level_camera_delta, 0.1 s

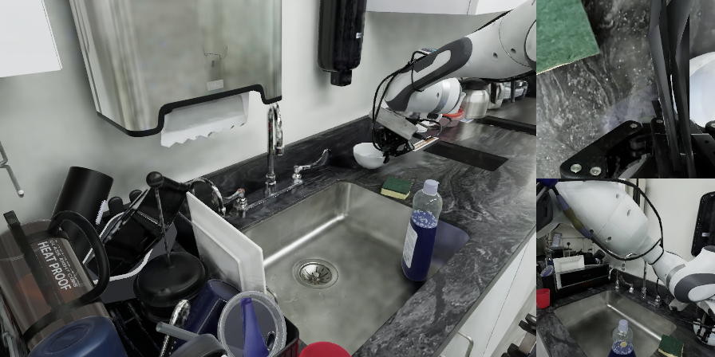R 362 476 1025, -17 96 20, -64 -26 73, 6. Camera 668, -1 47 88, 100 2 0

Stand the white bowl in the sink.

R500461495498500500494
